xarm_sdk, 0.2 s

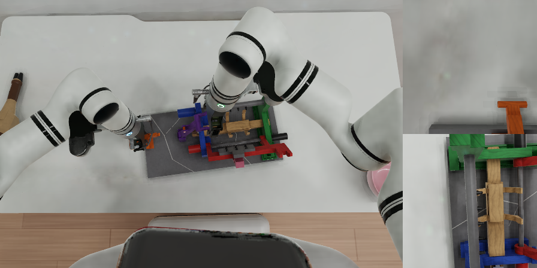R 337 -7 164, -3 15 -99, -99 -11 1, 58. L 315 168 64, 1 -5 -100, 99 12 0, 14. Camera 145 3 861, 22 1 -98, -2 -100 -2
right.set_servo_cartesian([336.6, -6.9, 164.4, 179.3, 8.8, -83.6])
right.set_gripper_position(835)
left.set_servo_cartesian([315.1, 168.1, 64.3, 180.0, 2.7, 97.1])
left.set_gripper_position(208)

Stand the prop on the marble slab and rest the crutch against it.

right.set_servo_cartesian([336.1, -7.0, 158.7, 179.1, 8.9, -83.7])
right.set_gripper_position(850)
left.set_servo_cartesian([315.2, 168.2, 64.3, 179.9, 2.6, 97.0])
left.set_gripper_position(0)
